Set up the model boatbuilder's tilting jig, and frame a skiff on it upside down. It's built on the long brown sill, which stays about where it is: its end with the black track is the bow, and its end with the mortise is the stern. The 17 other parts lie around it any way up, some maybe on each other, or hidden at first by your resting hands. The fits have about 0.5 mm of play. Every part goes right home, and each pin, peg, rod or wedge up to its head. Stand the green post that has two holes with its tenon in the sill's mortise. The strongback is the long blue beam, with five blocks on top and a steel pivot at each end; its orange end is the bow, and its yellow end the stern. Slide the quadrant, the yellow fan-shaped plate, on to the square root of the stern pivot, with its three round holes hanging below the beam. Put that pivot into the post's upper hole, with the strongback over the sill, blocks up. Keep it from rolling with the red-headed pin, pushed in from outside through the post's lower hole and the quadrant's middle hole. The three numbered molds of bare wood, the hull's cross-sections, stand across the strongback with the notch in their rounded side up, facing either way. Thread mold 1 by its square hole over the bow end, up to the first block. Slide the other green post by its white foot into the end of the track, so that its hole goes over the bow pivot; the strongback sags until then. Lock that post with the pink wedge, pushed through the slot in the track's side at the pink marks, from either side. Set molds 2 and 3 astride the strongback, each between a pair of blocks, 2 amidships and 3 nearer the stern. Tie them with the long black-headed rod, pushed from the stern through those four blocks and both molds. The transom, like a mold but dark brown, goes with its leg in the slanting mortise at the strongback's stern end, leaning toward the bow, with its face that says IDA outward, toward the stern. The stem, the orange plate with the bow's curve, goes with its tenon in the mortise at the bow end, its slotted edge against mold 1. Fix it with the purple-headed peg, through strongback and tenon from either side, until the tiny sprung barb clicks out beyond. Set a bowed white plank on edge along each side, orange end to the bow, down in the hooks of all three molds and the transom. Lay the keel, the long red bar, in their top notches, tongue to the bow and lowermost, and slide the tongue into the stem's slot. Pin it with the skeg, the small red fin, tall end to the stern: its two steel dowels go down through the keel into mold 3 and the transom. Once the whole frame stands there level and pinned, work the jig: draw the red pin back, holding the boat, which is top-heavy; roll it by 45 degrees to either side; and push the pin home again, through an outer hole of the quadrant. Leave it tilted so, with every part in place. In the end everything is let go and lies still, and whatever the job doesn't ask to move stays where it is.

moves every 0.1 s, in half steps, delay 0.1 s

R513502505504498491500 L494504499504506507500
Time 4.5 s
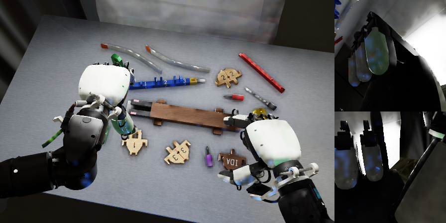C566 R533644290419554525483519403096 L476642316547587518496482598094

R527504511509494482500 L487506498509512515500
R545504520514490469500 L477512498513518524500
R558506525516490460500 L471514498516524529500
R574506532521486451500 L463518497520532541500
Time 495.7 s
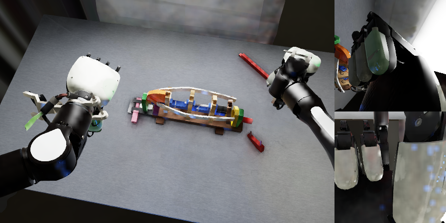C566 R585681355468586539423500437034 L459642318506599516524483596088

hold
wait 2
R498512502
R497522505
R495524503
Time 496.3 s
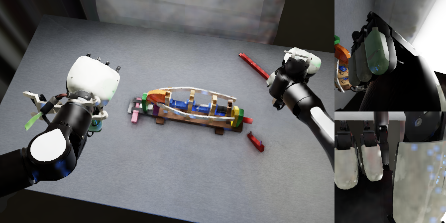C566 R586683355468586539422500437034 L459642318506599516524483596088

R493522504
R495516505
R497512505
R498508502
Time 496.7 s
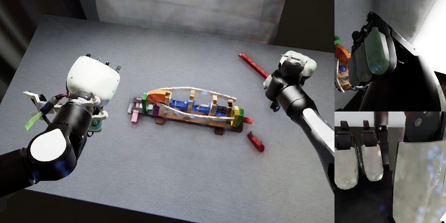C566 R585687356468587539422499437034 L459642318506599516524483595088

R498506502
R498504500
R498504498
R498504498
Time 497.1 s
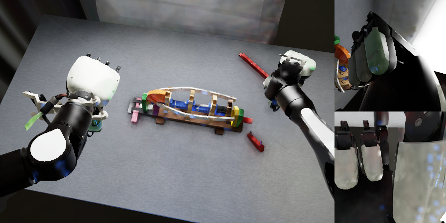C566 R585687356468586539422500437033 L459642318506599516524483595088

R498504498
R498504498
R498504498
R498504498
R498504498
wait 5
R498502498500500500468
R498502498500500500468
R502502498500500500483
R504496501500500500495
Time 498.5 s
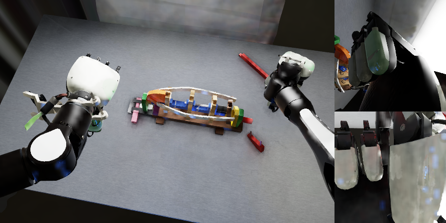C566 R585687356468586539423500437008 L459642318506599516524483595088

R504496501500500500495
R504496501500500500495
R502492502
R502488502
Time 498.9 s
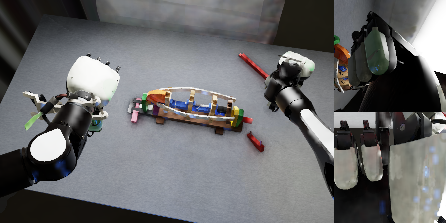C566 R585687356467586538423499436008 L459642318506599516524483595089

R500480502
R500474502
R501466504
R501462506
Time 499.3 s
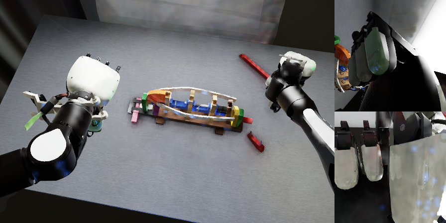C566 R585685355468587537423499436008 L459642318506599516524483595089

R501468506
R501476504
R499484504
R499488506
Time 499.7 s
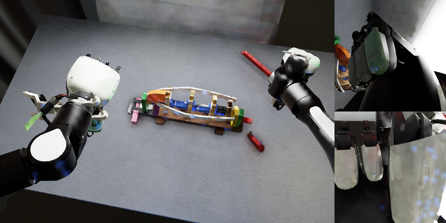C566 R585682355468587538423499436008 L459642318506599516524483595089

R499490506
R499492506
R499492506
R499492506
R499494504
R498496502
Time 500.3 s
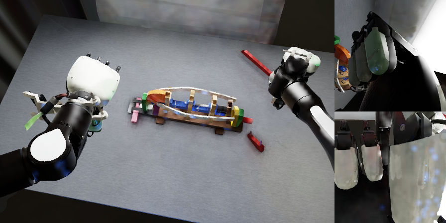C566 R585681355468587538423499436008 L459642318506598516524483595089

hold
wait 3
R500496502505508507496
R499492504511516514496
R503490504515524522496
